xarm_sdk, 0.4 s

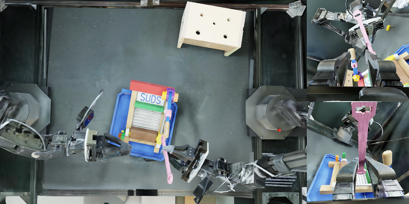R -117 -51 198, 31 95 3, 77 -26 59, 11. L -106 58 257, -4 -98 -19, -47 19 -86, 29. Camera -4 -1 859, 5 -2 -100, 1 -100 2
right.set_servo_cartesian([-117.0, -50.7, 198.3, 87.5, -54.0, 164.1])
right.set_gripper_position(161)
left.set_servo_cartesian([-105.7, 58.1, 257.4, -102.5, -27.8, -176.3])
left.set_gripper_position(405)

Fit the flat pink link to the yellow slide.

right.set_servo_cartesian([-122.4, -96.4, 177.7, 103.6, -60.0, 150.9])
right.set_gripper_position(0)
left.set_servo_cartesian([-80.2, 45.3, 261.3, -98.2, -17.4, -178.2])
left.set_gripper_position(409)
